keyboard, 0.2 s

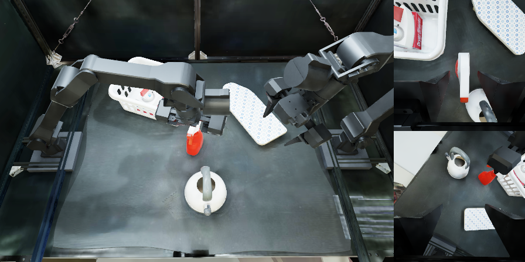R 202 557 366, -41 91 -9, -51 -15 85, 86. L -10 642 435, 9 95 30, 96 -1 -29, 55. Camera 777, 0 84 54, 100 0 0

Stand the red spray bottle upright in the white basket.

L> f3 w1 x1
